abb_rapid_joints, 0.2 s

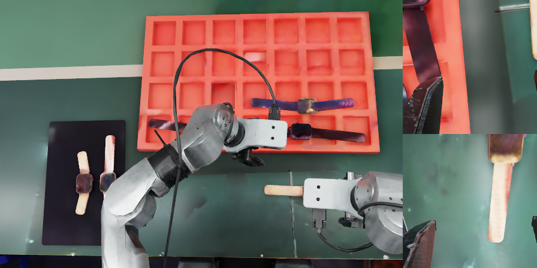R joints -66 -82 60 -42 30 67 59, 200 -183 121, -2 7 -100, 99 -12 -2, 54. L joints -81 27 -69 23 -29 39 -62, 309 -40 89, -11 -50 -86, -99 11 6, 49. Camera 158 9 845, 24 9 -97, 0 -100 -9
T_ROB_R: MoveAbsJ [-65.7,-82.2,60.2,-42.2,30.1,66.8,59.3], vmax, fine, tool0;
T_ROB_R: g_MoveTo 54.0;
T_ROB_L: MoveAbsJ [-81.2,27.1,-69.2,23.0,-28.7,39.1,-61.7], vmax, fine, tool0;
T_ROB_L: g_MoveTo 49.4;

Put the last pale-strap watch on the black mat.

T_ROB_R: MoveAbsJ [-65.2,-85.5,58.9,-43.5,31.6,65.4,60.2], vmax, fine, tool0;
T_ROB_R: g_MoveTo 54.7;
T_ROB_L: MoveAbsJ [-81.1,25.4,-68.5,21.9,-28.9,40.8,-60.0], vmax, fine, tool0;
T_ROB_L: g_MoveTo 50.4;
